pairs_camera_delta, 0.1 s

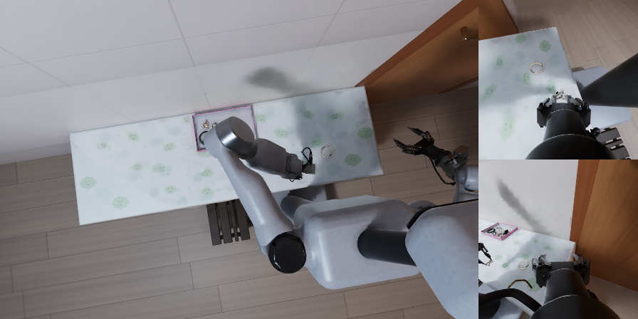R 710 -113 1067, -45 -60 66, 84 -54 8, 88. L 312 58 1219, 40 11 91, -8 99 -9, 29. Camera 1284, 0 -8 -100

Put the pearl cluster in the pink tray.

L: position x=-11 y=-11 z=-3 rotation rx=+0.3 ry=-0.1 rz=-1.1 grip=-4
